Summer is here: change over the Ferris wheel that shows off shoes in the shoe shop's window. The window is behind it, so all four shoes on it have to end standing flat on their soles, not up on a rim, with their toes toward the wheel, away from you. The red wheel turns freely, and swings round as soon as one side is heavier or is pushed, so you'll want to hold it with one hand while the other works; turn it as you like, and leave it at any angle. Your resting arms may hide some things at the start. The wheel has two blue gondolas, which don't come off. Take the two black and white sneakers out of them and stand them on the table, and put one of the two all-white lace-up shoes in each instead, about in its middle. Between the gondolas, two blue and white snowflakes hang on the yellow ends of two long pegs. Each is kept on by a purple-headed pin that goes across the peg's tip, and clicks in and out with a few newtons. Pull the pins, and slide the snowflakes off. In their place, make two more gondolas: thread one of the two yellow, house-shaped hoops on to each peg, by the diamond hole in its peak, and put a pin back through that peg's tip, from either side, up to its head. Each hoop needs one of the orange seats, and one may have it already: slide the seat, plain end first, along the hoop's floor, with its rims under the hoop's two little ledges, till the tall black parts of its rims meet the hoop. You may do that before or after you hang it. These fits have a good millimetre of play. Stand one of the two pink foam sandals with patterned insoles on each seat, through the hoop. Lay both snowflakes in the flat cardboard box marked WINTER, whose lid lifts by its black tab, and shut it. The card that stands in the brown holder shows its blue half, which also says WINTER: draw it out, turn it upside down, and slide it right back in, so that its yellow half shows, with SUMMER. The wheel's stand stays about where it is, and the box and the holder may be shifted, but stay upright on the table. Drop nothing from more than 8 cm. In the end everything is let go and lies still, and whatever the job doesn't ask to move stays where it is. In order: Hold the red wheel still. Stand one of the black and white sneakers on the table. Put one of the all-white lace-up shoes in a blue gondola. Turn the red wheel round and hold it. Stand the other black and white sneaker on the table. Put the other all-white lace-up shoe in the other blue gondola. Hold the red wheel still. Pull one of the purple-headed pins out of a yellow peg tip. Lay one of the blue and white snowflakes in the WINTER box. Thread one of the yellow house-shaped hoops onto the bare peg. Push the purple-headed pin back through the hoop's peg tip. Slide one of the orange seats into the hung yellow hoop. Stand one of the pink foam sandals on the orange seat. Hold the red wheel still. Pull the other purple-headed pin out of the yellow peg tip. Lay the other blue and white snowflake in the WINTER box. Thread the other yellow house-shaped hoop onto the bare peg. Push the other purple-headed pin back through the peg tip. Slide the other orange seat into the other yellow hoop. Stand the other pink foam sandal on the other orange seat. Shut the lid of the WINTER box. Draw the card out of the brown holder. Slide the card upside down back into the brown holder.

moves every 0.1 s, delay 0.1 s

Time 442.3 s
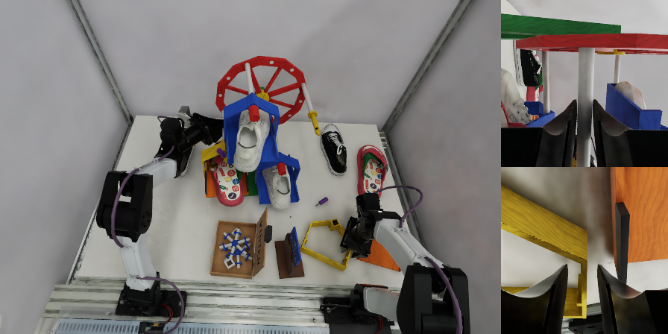C556 R586731324505599515590502457031 L485671412573498568494400504014

R501500499499500500469
R501500499499500500469
R500500499499500500481
hold
